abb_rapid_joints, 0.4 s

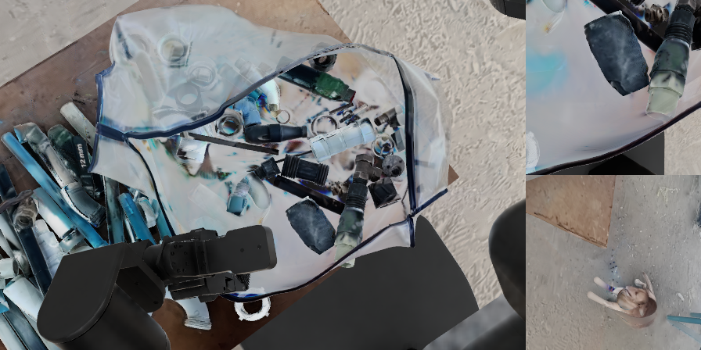R joints 23 -11 -31 -155 1 72 47, 366 -326 241, 78 24 -58, 28 -96 -2, 105. L joints -37 76 -74 -132 1 23 -54, 222 180 87, -17 -38 -91, -92 39 1, 23. Camera 164 182 970, 17 -11 -98, -54 -84 0
T_ROB_R: MoveAbsJ [23.1,-11.4,-31.2,-154.9,0.6,71.9,47.1], vmax, fine, tool0;
T_ROB_R: g_MoveTo 105.2;
T_ROB_L: MoveAbsJ [-37.1,76.5,-73.6,-132.3,1.1,22.6,-54.0], vmax, fine, tool0;
T_ROB_L: g_MoveTo 23.5;

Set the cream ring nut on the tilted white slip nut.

T_ROB_L: MoveAbsJ [-38.7,67.8,-68.3,-125.2,2.7,27.1,-58.1], vmax, fine, tool0;
T_ROB_L: g_MoveTo 24.3;
